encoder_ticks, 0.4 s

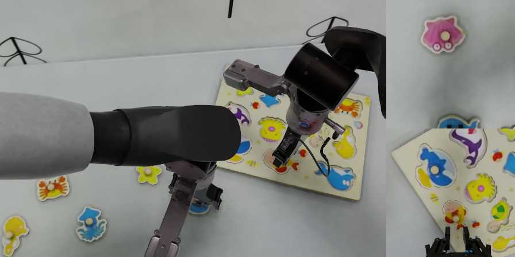R joints 97 26 -128 -80 103 57 1, 448 -147 57, 0 0 -100, 76 -65 0, 21. L joints -91 8 126 -83 17 -29 -48, 375 18 17, 1 1 -100, 33 94 1, 11. Camera 115 21 847, 44 0 -90, 0 -100 0
3154,2342,593,1143,3222,2698,2061,21,1010,2134,3480,1107,2247,1713,1497,11

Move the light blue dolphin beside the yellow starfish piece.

3154,2342,593,1143,3222,2698,2061,21,1012,2133,3477,1107,2243,1711,1495,0
